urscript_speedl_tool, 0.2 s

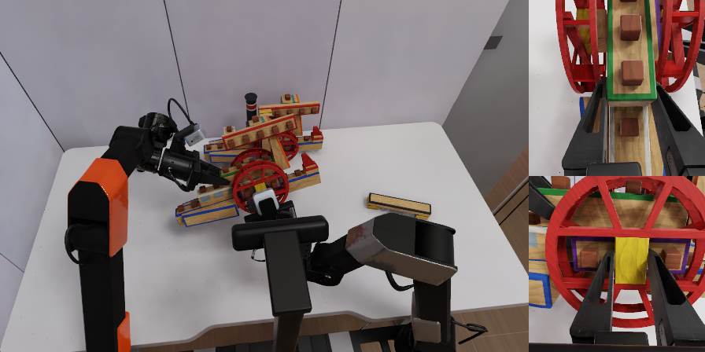R -5 659 480, -26 9 96, 94 -18 27, 25. L -91 660 518, 91 41 0, 17 -39 -90, 31. Camera 830, 0 78 62, 100 0 0

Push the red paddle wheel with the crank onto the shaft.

speedl(in_tool([0.001, 0.001, 0.000, 0.00, 0.00, 0.00]), a=5) # right
rq_move(152) # right
speedl(in_tool([-0.001, -0.005, -0.004, 0.06, -0.01, 0.01]), a=5) # left
rq_move(255) # left
